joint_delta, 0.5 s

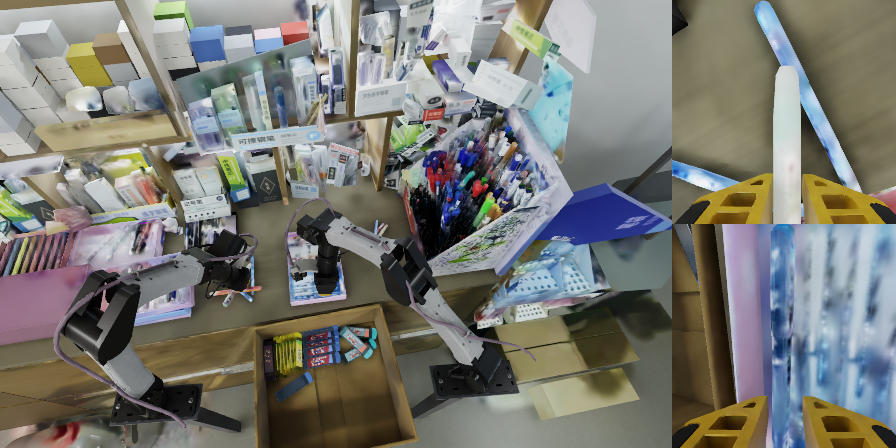R joints 46 149 131 -83 -24 -48, 267 -28 27, -42 16 -89, 91 6 -42, 16. L joints -32 103 59 -29 -2 -8, 316 215 31, 27 -11 -96, -40 -92 0, 13. Camera -144 -43 997, 55 -3 -83, -7 -100 -1

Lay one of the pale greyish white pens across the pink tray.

R494434482512505521501 L500471501500499500487
